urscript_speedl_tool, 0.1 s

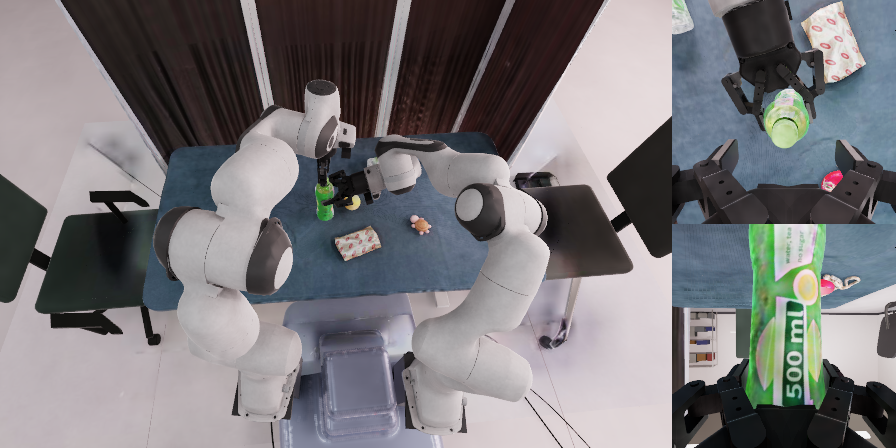R -41 1001 688, -95 24 -19, 19 -1 -98, 59. L -34 878 686, -1 100 3, -8 3 -100, 85. Camera 1162, 0 87 49, 100 0 0

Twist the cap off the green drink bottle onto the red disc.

speedl(in_tool([0.000, 0.000, 0.000, 0.00, 0.00, 0.00]), a=5) # right
rq_move(196) # right
speedl(in_tool([0.000, 0.001, -0.006, 0.01, -0.01, 0.03]), a=5) # left
rq_move(0) # left
